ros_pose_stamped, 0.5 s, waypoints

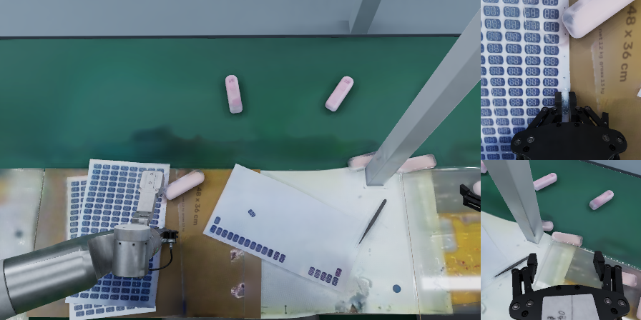R 363 -429 236, 74 31 -60, 40 -92 2, 70. L 325 179 17, 33 -2 -94, -6 -100 0, 9. Camera 111 6 1052, 34 0 -94, 0 -100 0
right_pose: {position: {x: 0.3632, y: -0.4286, z: 0.2356}, orientation: {x: -0.874, y: -0.187, z: -0.442, w: 0.082}}
right_gripper: {position: 0.0698}
left_pose: {position: {x: 0.3251, y: 0.1788, z: 0.0175}, orientation: {x: 0.985, y: -0.030, z: 0.168, w: 0.005}}
left_gripper: {position: 0.0089}

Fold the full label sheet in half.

left_pose: {position: {x: 0.3257, y: 0.1913, z: 0.0178}, orientation: {x: 0.985, y: -0.029, z: 0.168, w: 0.004}}
left_gripper: {position: 0.0000}
